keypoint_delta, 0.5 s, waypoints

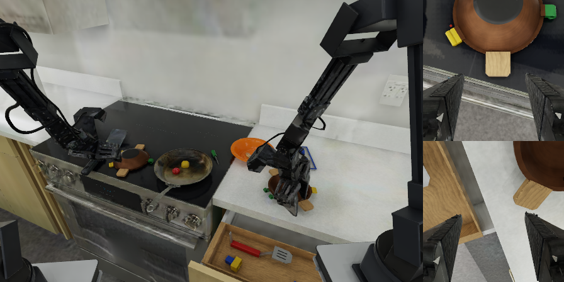R 240 521 485, 28 96 4, 58 -20 79, 59. L -332 497 657, 11 75 65, 99 -3 -13, 58. Camera 596, 0 54 84, 100 0 0

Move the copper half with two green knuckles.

R547472554428499511482518468 L500500500496500501505500499
